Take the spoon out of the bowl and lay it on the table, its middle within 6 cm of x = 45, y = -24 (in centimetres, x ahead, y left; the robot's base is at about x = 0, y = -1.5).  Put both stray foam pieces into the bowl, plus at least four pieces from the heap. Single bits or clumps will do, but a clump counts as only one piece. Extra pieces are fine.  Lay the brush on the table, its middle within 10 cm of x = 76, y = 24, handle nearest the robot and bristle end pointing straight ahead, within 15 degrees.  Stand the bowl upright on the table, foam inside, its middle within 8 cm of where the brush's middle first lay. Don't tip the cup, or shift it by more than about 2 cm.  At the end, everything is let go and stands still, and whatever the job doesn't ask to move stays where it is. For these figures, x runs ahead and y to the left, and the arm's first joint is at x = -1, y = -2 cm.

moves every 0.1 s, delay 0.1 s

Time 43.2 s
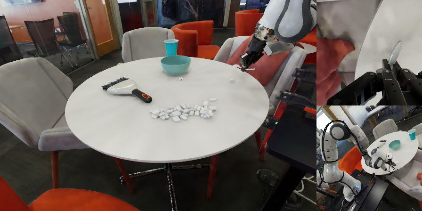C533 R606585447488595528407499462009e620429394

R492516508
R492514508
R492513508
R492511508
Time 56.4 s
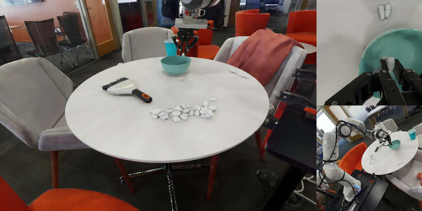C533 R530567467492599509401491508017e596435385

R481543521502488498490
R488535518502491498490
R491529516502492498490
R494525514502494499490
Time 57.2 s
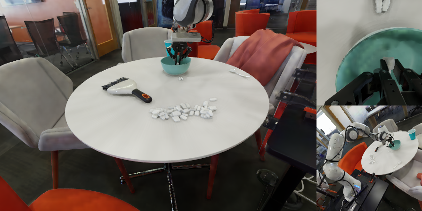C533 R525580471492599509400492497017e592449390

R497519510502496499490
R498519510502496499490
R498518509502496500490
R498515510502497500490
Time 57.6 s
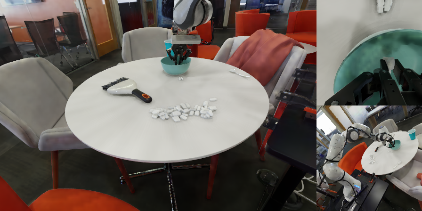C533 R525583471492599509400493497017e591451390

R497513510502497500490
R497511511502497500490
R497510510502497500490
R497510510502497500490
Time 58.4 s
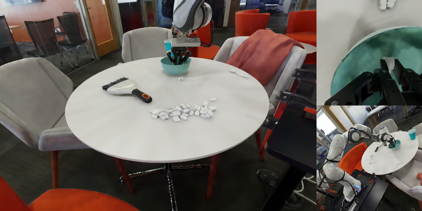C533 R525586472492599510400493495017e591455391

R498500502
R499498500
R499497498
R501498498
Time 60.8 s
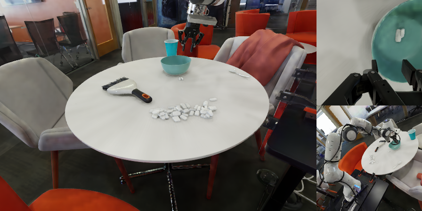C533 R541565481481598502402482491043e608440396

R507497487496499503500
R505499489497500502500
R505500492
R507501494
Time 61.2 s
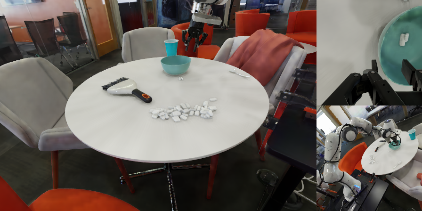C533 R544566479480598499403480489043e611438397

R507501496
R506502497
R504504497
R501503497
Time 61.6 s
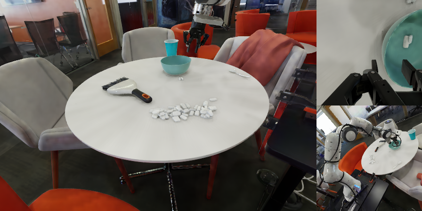C533 R546567479480598498403480489043e612438397

R500502497
R499501498
R498500499
hold
hold
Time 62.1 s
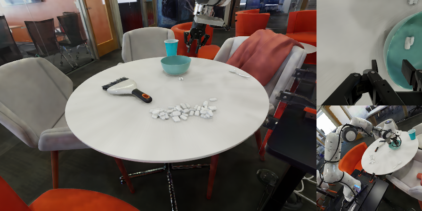C533 R546568478480598498403480490043e612438397

hold
hold
hold
hold
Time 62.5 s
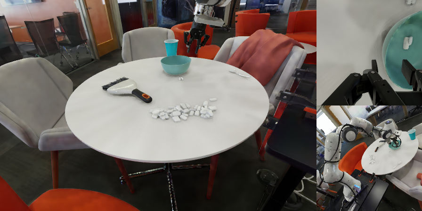C533 R546568478479598497403479490043e612438397

hold
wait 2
R499508499
R496517499
R495524499
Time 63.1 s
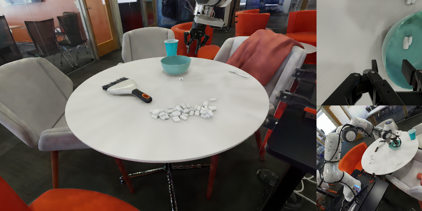C533 R546568478478598498403478491043e612439397

R493528500
R492528502
R492521504
R492518506
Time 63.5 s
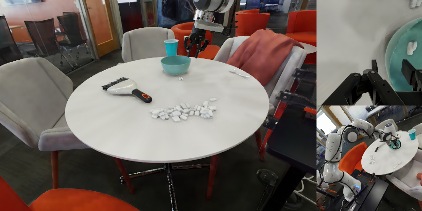C533 R546574476478598497403478491043e612441398

R491515508
R490514508
R490513508
R491514508
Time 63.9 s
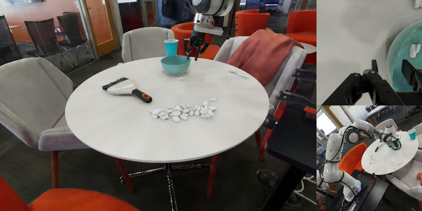C533 R545577476478598497403478491043e611443399

R491514508
R491514508
R491513508
R492511508
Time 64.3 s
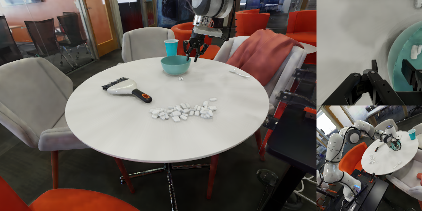C533 R545579476478597497403478491043e611445399

R492509508
R493508508
R493507508
R495507507
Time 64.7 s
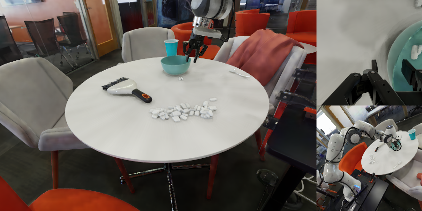C533 R544580476478597497403477491043e610446400

R497505505
R500503504
R501501502
R502499500
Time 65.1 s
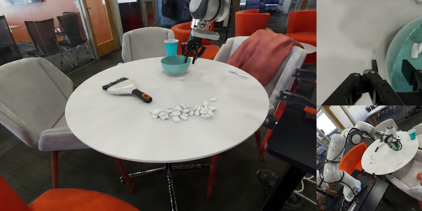C533 R542582478478598498403478490043e609449400

R502498499
R502498498
R501498497
R501498497
R501498497
R501498497
R501498497
R501498497
R501498498
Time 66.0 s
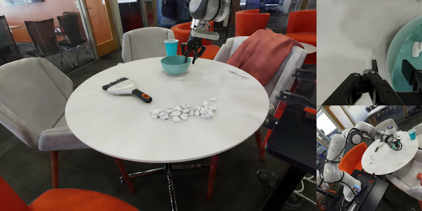C533 R542582478478598498403478490043e609449400

R501498498
R501498499
R501498499
R501498499500500500460
R501499499500500500460
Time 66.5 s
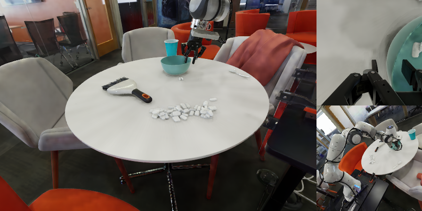C533 R542582478478598498403478490041e609449400

R501499499500500500462
R501500498500500500471
R501500498500500500481
R501500498500500500491
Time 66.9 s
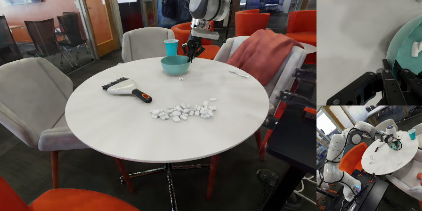C533 R542581478478598498403478490008e609449400

hold
hold
hold
hold
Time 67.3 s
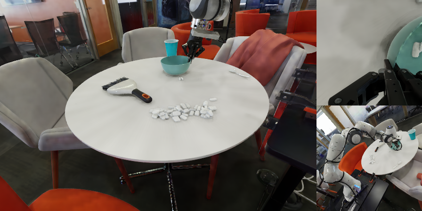C533 R543581478478598498403478490005e609448400

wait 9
R500491501
R501483501
R513472494
R525464487
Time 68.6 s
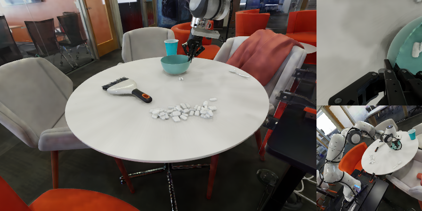C533 R543580478478598498403478490005e609446399

R537466479
R543471474
R546477470
R533485475
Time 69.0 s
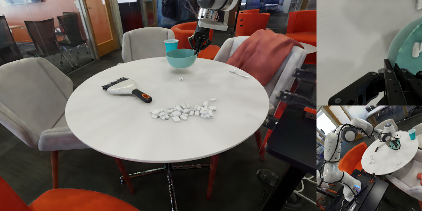C533 R552571474479598498402479492005e614436397

R532490475
R532492475
R536493474
R528494481
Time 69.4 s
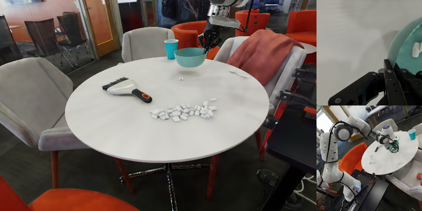C533 R563569468480598498402480492005e620428394

R530494481
R531495480
R536497477
R527497482
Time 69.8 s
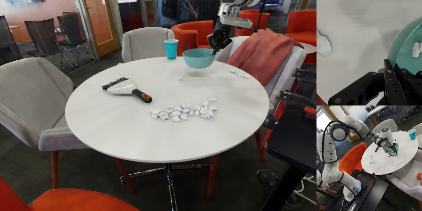C533 R573569462480598498402480492005e625424391

R529499482
R529501482
R533503481
R525502486
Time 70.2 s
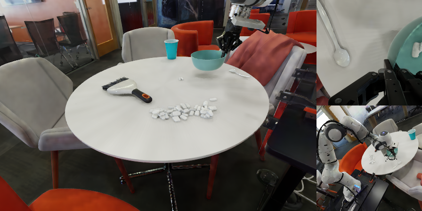C533 R582571455480598497402480492005e629421390

R522505488
R517507491
R515509492
R510506495
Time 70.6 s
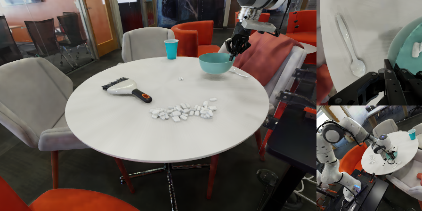C533 R590573451480598497402480492005e633419389

R506508498
R502510501
R500511503
R499512504
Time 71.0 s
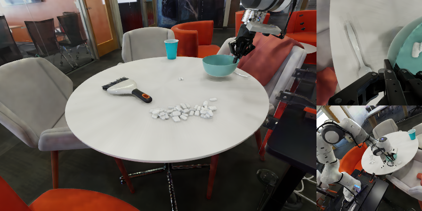C533 R594575448480598497402480492005e635420390

R497513505
R496514506
R496514507
R495513507
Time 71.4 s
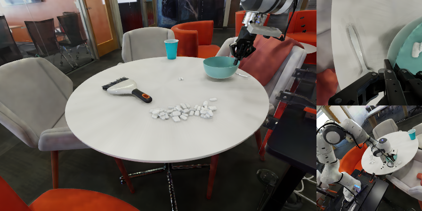C533 R594577447480598497402480492005e635421391

R495513508
R495511509
R495509510
R495507511
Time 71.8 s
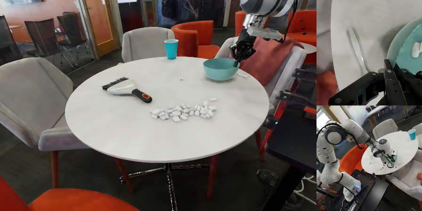C533 R595579446480598497402480492005e635422392

R495506511
R495505510
R496504507
R497503504
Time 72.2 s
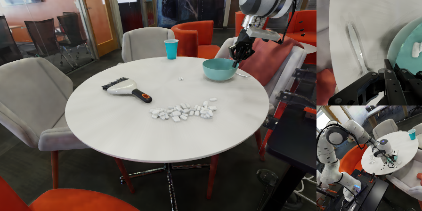C533 R594580448479598498403479491005e635423393

R499501502
hold
hold
R500498499
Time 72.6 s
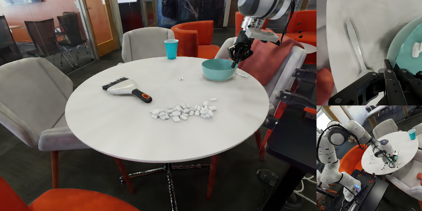C533 R593581449478598498403478490005e635425394

R500498499
R501499499
R501499499
R501499499
R501499499
R501499499
R501498499500500499536
R501497499500500499536
R501497499500500499533
R501496499500500499524
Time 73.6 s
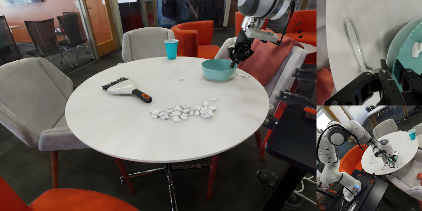C533 R593581449478598498403478490021e635425394

R504487499500500499515
R506477499500500498506
R503461498500500497500
R500449495499500495500
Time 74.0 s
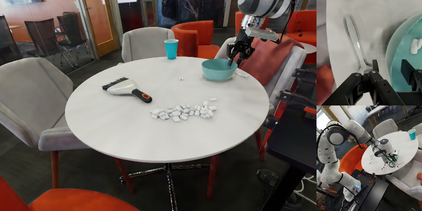C533 R593579451478598500403478490041e635423392

R486452490498500494500
R472460487498500493500
R468472485498500494500
R464486485498500493500
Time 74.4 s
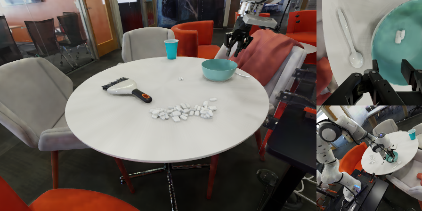C533 R588567452480598500403481489041e631416385

R464496488498500493500
R463501492498501493500
R470503496498501494500
R468506499498501494500
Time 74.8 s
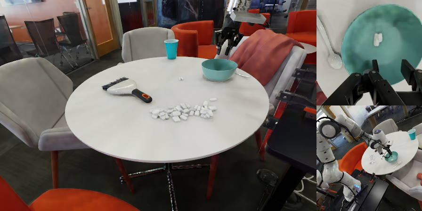C533 R575563449484599501402484488041e623414382

R465510500498501493500
R460513501498501492500
R466514502498501493500
R464515502498501493500
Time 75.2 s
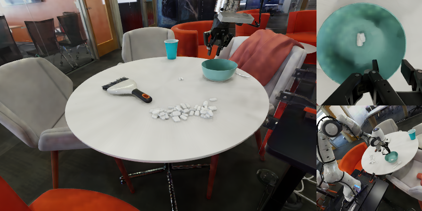C533 R563564448487599500402487488041e616416381

R464516503499501493500
R461517504499501492500
R468515504499501493500
R466517504499500493500
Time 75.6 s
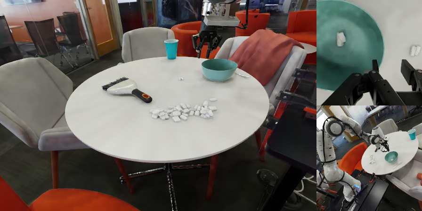C533 R551566448490599500401490488041e608420381

R464518505500500492500
R462519505500501492500
R468518505500501492500
R471519505500501493500
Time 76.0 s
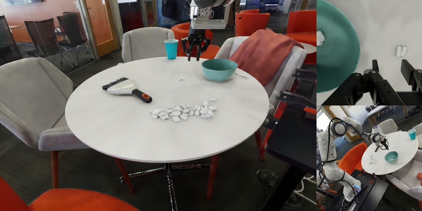C533 R540568447493600500401493488041e602425381

R477519506500501493500
R481518507500501493500
R484516507500501493500
R490513506501501493500
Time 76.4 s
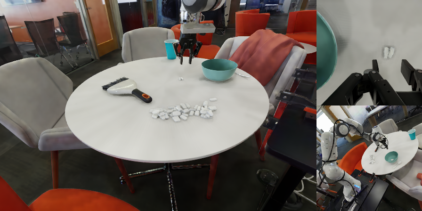C533 R531571447495600499401495487041e596431382

R493513506501501494500
R495513505501501494500
R496513504500501495500
R497514504500501495500
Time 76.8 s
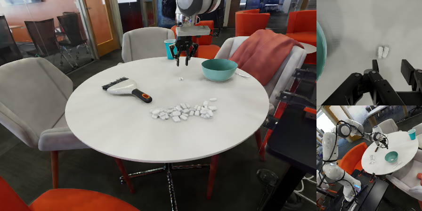C533 R528573448496600500401496487041e594434382

R499512504500501495500
R500513503500501495500
R500514503500501495500
R501512502501501495500
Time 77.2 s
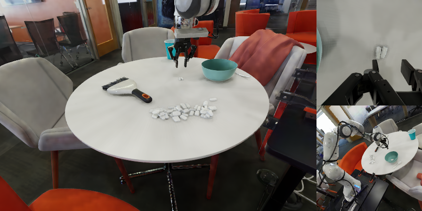C533 R527575448496600499401496487041e592436383

R501510502501501495500
R502508502501501495500
R502506503501501495500
R503506504501501495500
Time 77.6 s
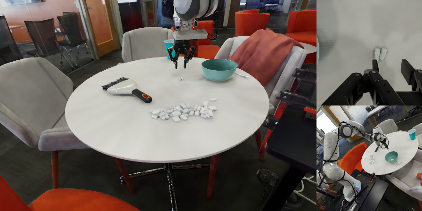C533 R526577448496600499401496487041e592437383

R504506504501501495500
R503506503500501496500
R502505502
R501503501
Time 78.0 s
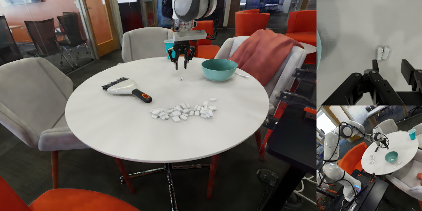C533 R527578449499600500401499488041e591438383

hold
hold
hold
hold
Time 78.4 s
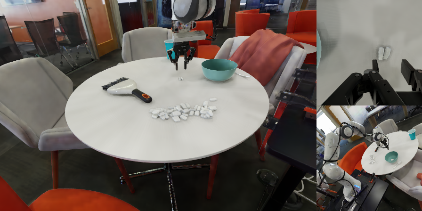C533 R527578449500600500401500488041e590439383

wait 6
R501508498500502500500
R501517497500503500500
R501524497500504500500
R500527499501504501500
R497526501501504501500
R494522504502503502500
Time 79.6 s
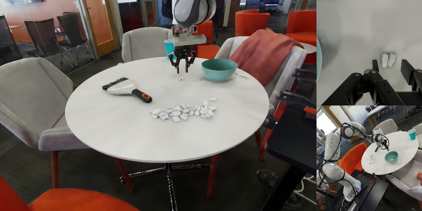C533 R529583447502600498400502491041e590441384

R493519506502502502500
R492516507503502503500
R492513507503501503500
R493512506502501503500
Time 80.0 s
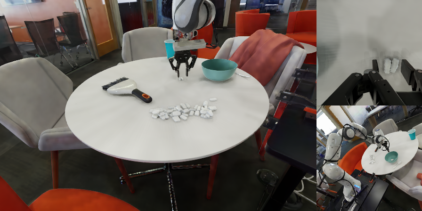C533 R529588447502600498400502493041e589444385

R493512506502501502500
R493512506502501502500
R493512506502501503500
R493510505502501503500
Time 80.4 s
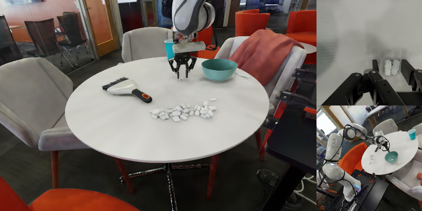C533 R529590447502600498400502493041e588446385

R493508505502501503500
R493506505502501503500
R493505505502501503500
R493505505502501503500
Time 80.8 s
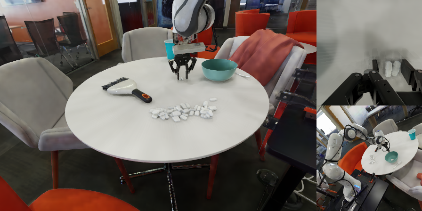C533 R529591447502600498400502493041e588447385

R494505505502501503500
R495505504
R496504503
R498502502
